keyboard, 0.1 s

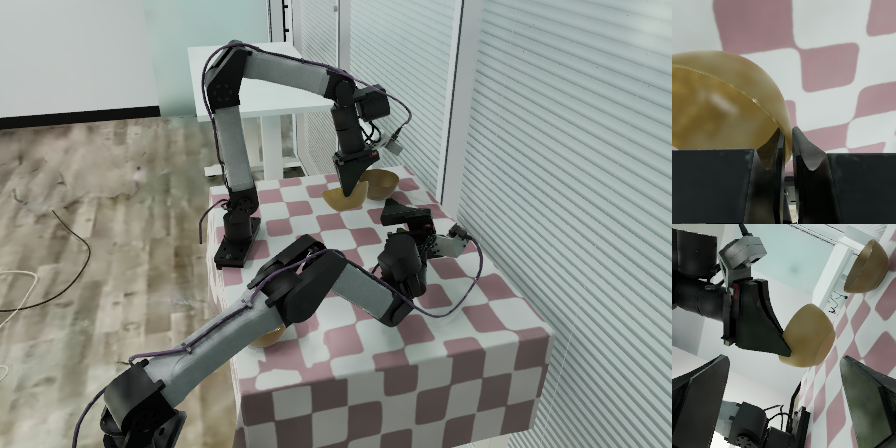R 132 588 1039, 12 -29 95, 32 91 24, 86. L 30 590 1173, 26 95 -16, 16 -21 -97, 5. Camera 725, 0 50 86, 100 0 0

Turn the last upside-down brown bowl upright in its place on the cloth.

R> w1 L> a3 f8 w4 i3 j2 x5
